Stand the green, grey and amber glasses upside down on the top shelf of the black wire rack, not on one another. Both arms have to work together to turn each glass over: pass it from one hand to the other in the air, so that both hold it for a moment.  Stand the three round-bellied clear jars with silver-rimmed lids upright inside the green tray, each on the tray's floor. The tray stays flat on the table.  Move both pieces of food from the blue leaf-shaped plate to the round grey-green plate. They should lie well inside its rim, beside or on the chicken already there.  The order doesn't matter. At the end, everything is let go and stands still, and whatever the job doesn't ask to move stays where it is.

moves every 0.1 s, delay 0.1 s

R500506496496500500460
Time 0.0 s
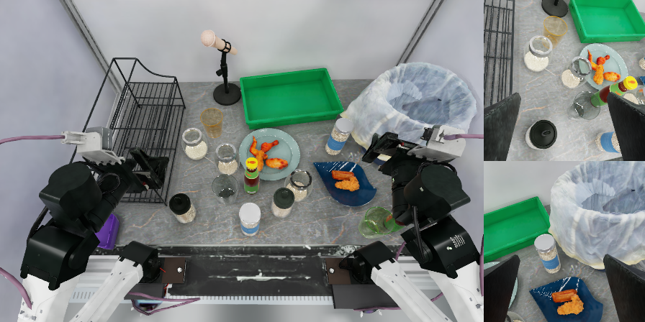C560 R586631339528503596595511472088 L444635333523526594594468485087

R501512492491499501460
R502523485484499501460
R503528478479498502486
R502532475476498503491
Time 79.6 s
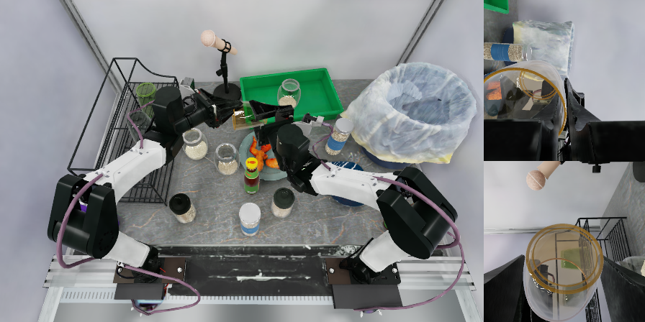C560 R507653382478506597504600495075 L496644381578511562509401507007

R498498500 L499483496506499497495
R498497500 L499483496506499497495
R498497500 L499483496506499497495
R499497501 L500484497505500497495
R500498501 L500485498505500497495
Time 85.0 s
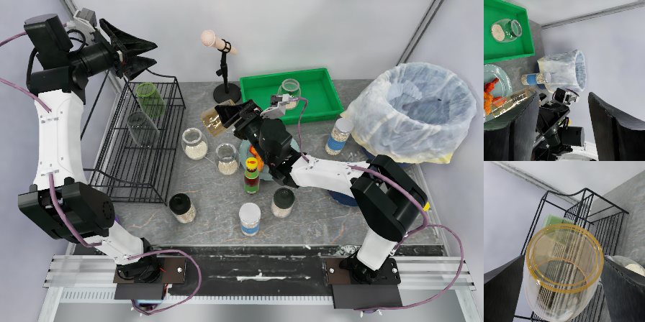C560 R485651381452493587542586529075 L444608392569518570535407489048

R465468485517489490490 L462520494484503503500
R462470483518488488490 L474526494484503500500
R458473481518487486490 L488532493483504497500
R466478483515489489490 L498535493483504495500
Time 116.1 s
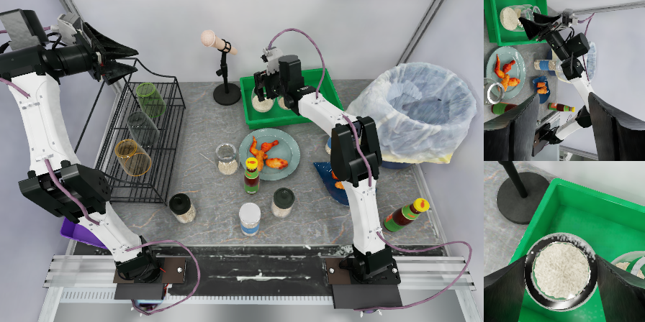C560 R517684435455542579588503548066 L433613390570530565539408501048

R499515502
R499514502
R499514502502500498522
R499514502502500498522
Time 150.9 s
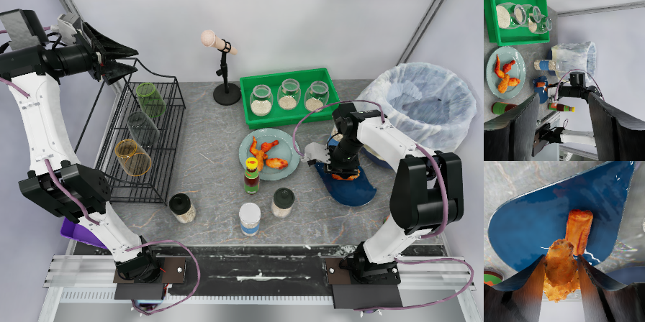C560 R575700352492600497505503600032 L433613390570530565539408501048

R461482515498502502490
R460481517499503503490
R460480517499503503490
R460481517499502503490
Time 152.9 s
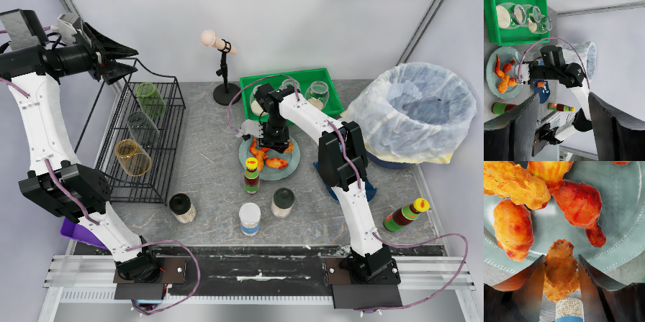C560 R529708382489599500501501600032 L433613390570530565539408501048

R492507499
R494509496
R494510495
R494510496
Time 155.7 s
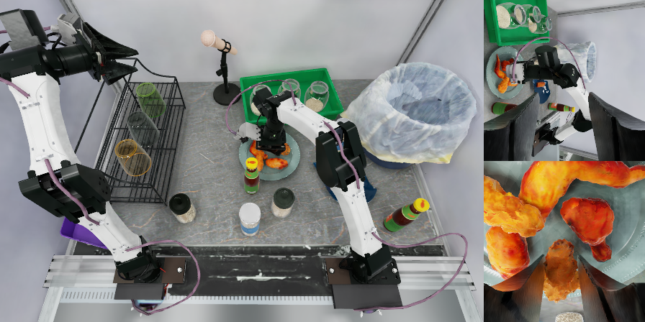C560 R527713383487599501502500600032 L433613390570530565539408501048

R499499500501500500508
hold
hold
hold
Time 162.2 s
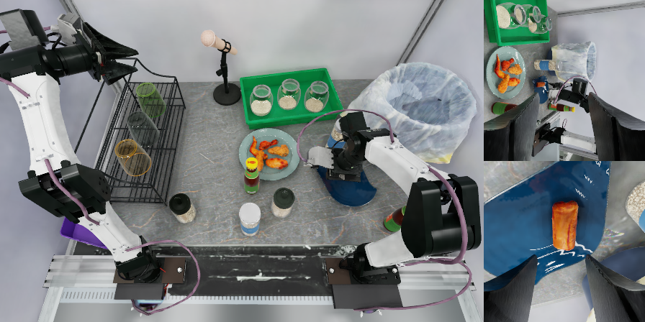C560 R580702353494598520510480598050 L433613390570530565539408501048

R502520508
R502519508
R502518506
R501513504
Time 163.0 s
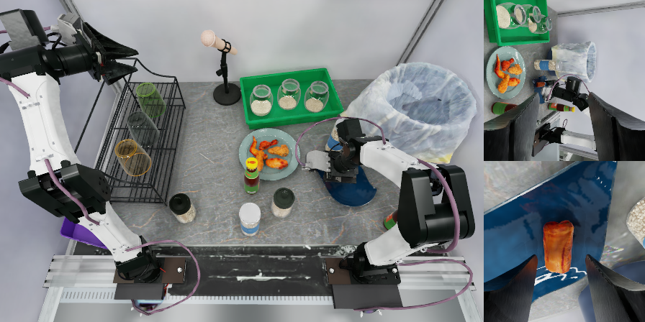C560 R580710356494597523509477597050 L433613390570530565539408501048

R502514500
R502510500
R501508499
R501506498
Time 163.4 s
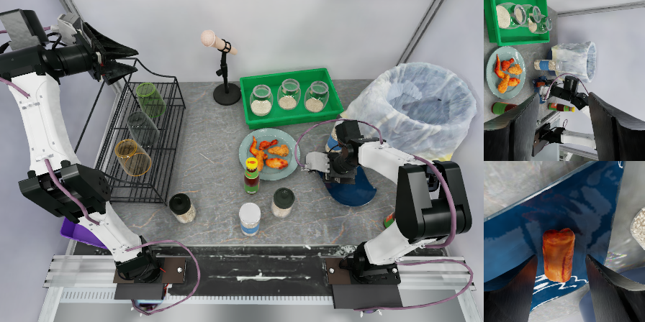C560 R580712357494597523509477597050 L433613390570530565539408501048

R501505497
R501506496
R501506495
R501506495
R501505496
R501505496
R501505496
R501505496
R501505496
R501505496
R501505496
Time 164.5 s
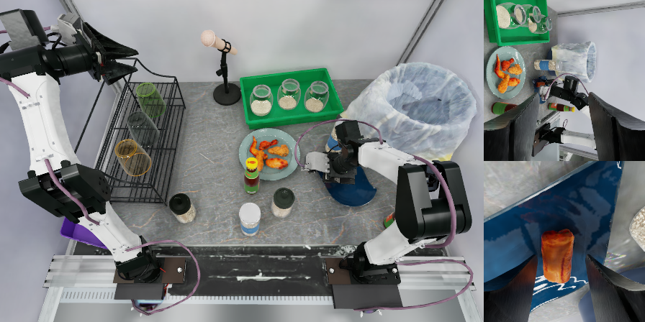C560 R580713357494597524509477597050 L433613390570530565539408501048

R501504497
R501502499
hold
hold
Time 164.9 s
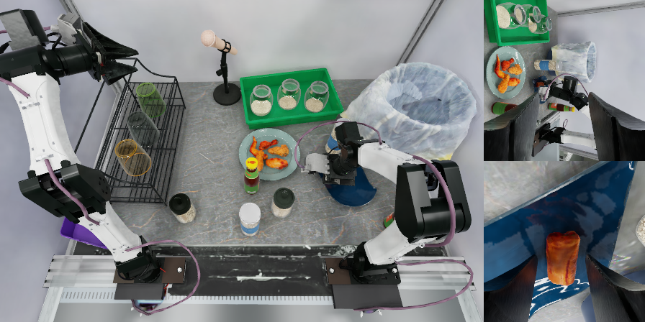C560 R580714356494597522509478597050 L433613390570530565539408501048

R500500500500500500460
R500500500500500500460
R500500500500500500461
R500500500500500500472
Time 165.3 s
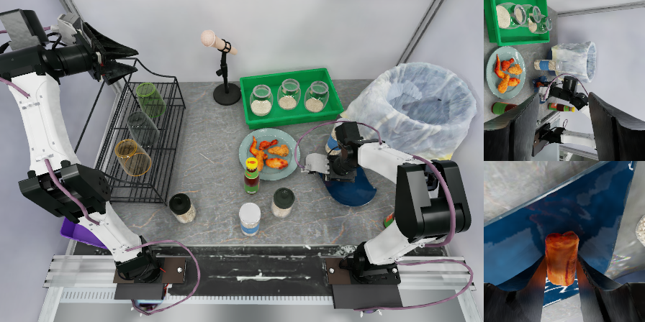C560 R580714356494597522509478597029 L433613390570530565539408501048

R500500500500500500471
R500500500500500500471
R500490500
R500480500
R499462500
R498444503
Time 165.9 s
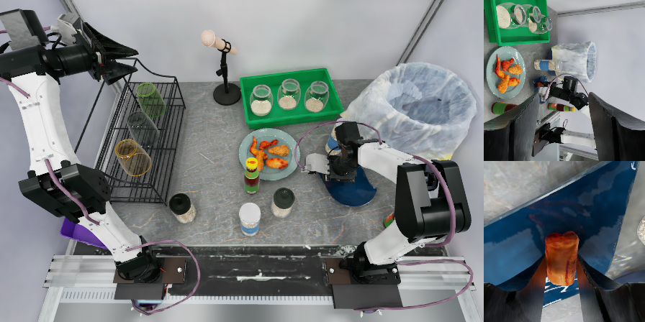C560 R580713356495598521509480597029 L433613390570530565539408501048

R484443509501500501490
R471454509499500502490
R461470505495501502490
R456481501492502502490
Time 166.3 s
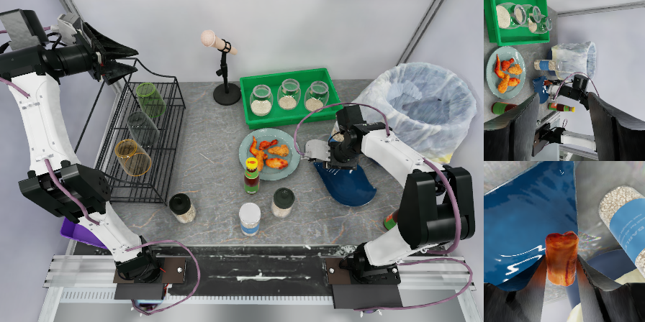C560 R576699361493597525508476597029 L433613390570530565539408501048

R457484501491504501490
R458482504492505501490
R458480506493505502490
R459479507493505502490
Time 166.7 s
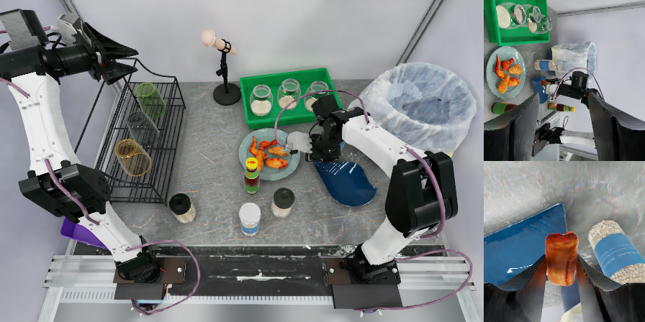C560 R562695364491598518507482598029 L433613390570530565539408501048

R459480506492504502490
R458484506492504502490
R457488506491503502490
R457491504491503502490
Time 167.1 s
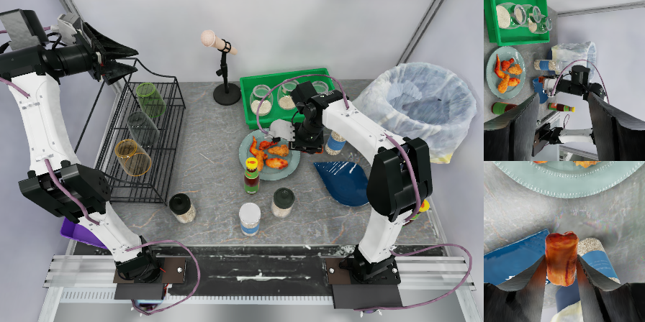C560 R550690371491598515508486599029 L433613390570530565539408501048

R456499503491503503490
R456506501491503503490
R457511500491502503490
R462516499492502503490
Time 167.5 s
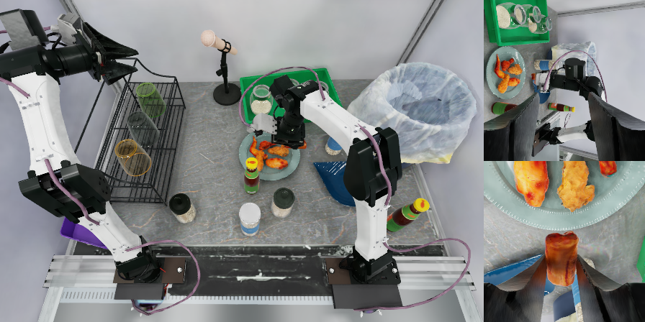C560 R537692376490599509509492599029 L433613390570530565539408501048

R468517497493502503490
R475515495494502503490
R481507496496502503490
R485506497498502504490
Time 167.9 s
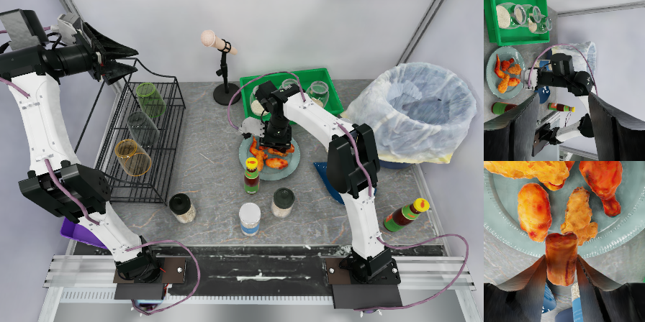C560 R530700377490599503509498600029 L433613390570530565539408501048

R488505497499502504490
R489506497500501504490
R491509495499501503490
R491509494499501503490
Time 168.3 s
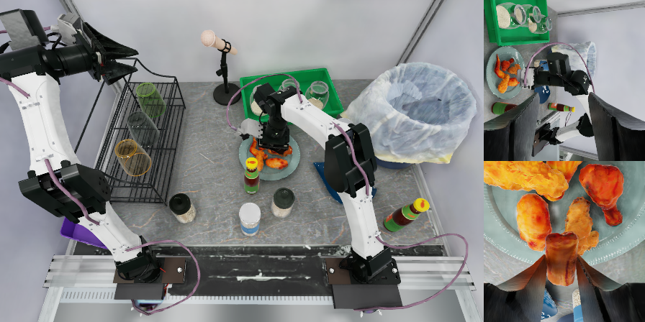C560 R529703377490599503510498600029 L433613390570530565539408501048

R491507495499501503490
R490507496499501503490
R491507496499500503490
R491505495499500503490
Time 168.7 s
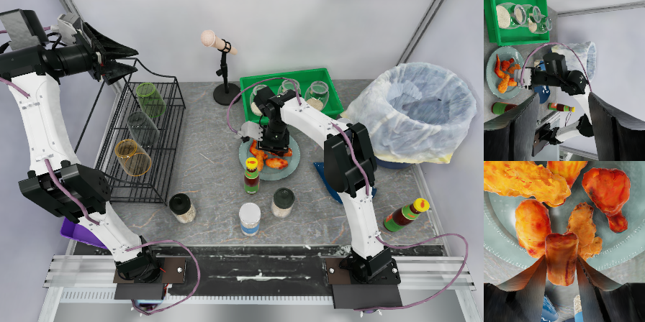C560 R529706377489599503510498599029 L433613390570530565539408501048

R492504494
R492504494498500502490
R492503494
R492503494498500502490
R492503494498500502490
R492503494498500502490
R492503494498500502490
R492503494
R492503494498500502514
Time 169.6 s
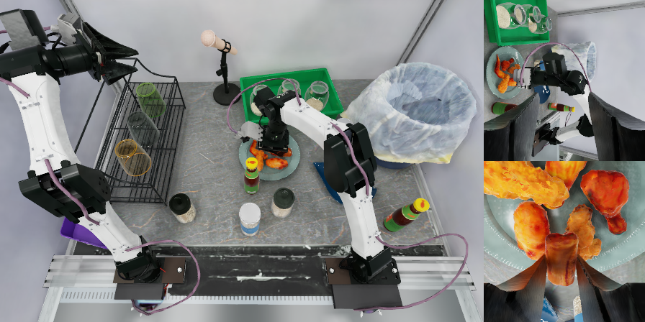C560 R529706377489599503510498599029 L433613390570530565539408501048

R493503495498500502509
R493503495498500502508
R497501497
hold
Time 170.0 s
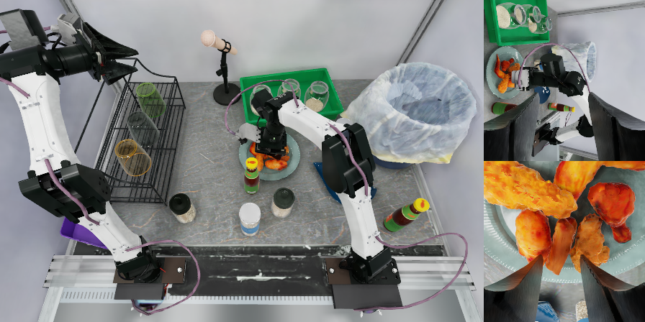C560 R526707376488599502510499600038 L433613390570530565539408501048

R501498500
R502498500
R502488500
R502478500
R501460501
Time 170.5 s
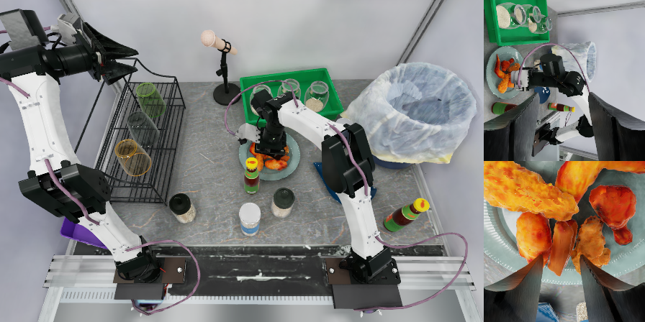C560 R526707376487599502510499600038 L433613390570530565539408501048

R501444502
R504431496501501501500
R509428485500501501500
R527452477498501500500
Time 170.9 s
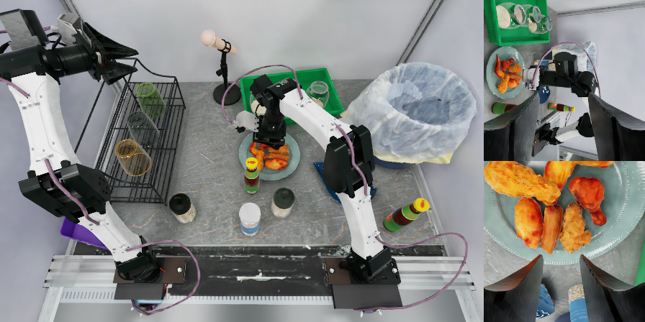C560 R524694379485599506510496599038 L433613390570530565539408501048

R538468475
R540477479501500501500
R523483496504500502500
R504489511506499503500
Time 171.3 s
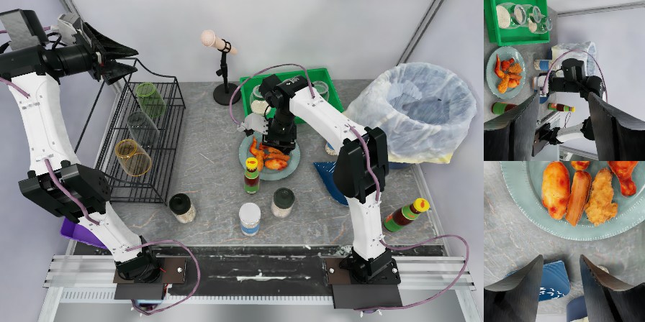C560 R532689370487599499511502599038 L433613390570530565539408501048

R491495516506498503500
R489498515504498502500
R488500514503498502500
R489499512503498502500
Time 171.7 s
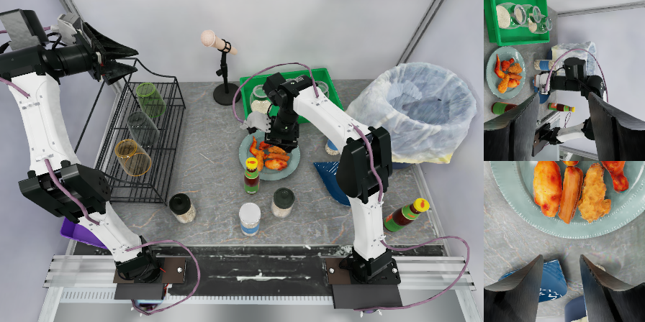C560 R532690372486599502512500599038 L433613390570530565539408501048

R491497510503499502500
R492495510503499502500
R491494511503499502500
R491495510503499501500
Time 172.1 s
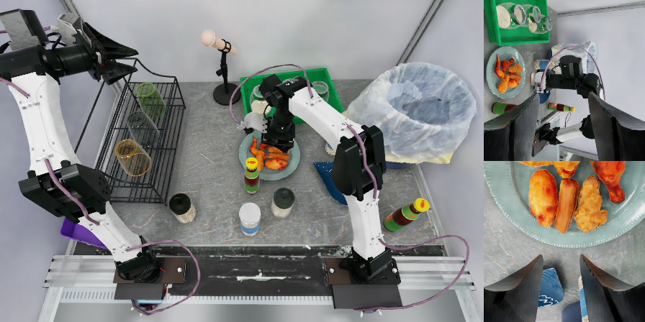C560 R530692374486599502511500599038 L433613390570530565539408501048

R494494508
R496492505
R498490505
R499489506503500501500
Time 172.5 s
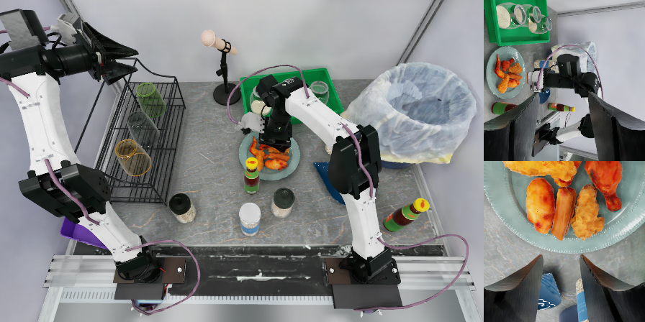C560 R528693375486599502510500600038 L433613390570530565539408501048

R499490506503500501500
R499490505
R499490505
R500490505
R500490505
R499490505
R499490505
R499490505
R500490505
R500490505
R500491504
R500493503
R500493503
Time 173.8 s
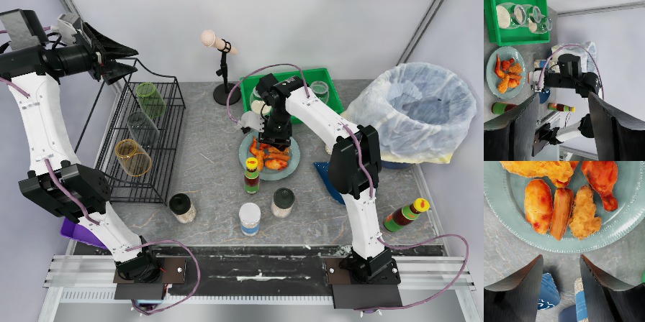C560 R528693376485599502510499600038 L433613390570530565539408501048

R500493503
R501493503
R501493503
R501493503
R501493503
R500493503
R501493503
R501494502
R501496501
R502497501
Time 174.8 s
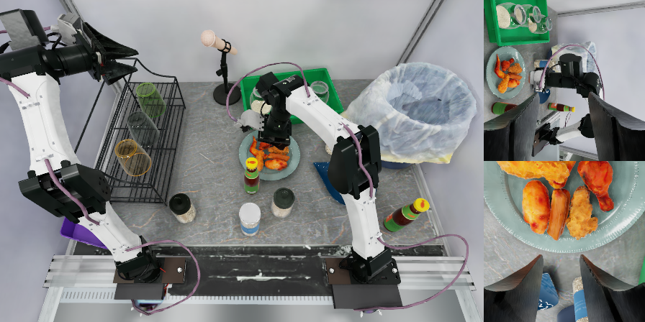C560 R528692376485599504510498600038 L433613390570530565539408501048

R501497501
R501496501
R502497501
R502496501
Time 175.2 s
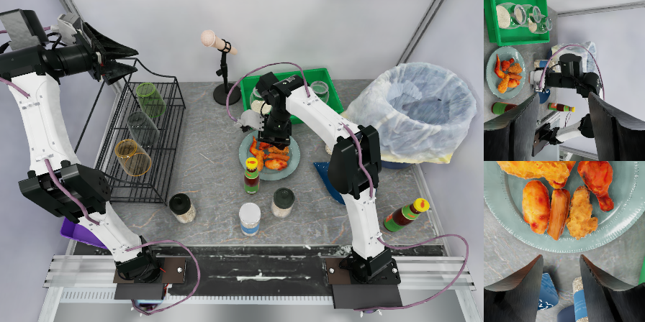C560 R528692376485599504510498600038 L433613390570530565539408501048

R501497501
R502496501
R502497501
R501497501
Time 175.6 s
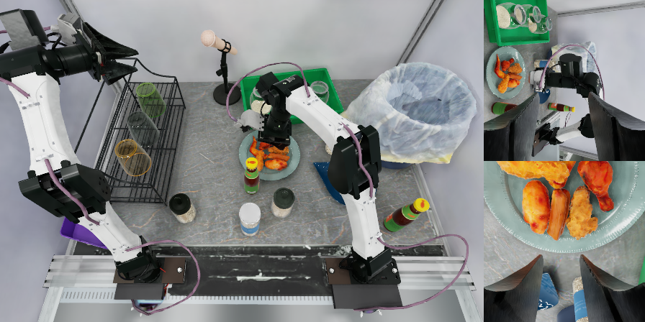C560 R528692376485599504510498600038 L433613390570530565539408501048

R502496501
R502496501
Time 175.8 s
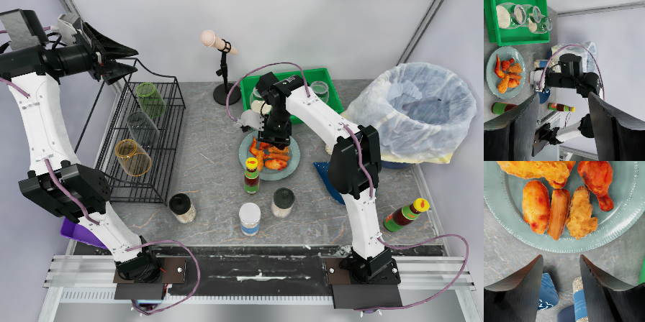C560 R528692376485599504510498600038 L433613390570530565539408501048

done
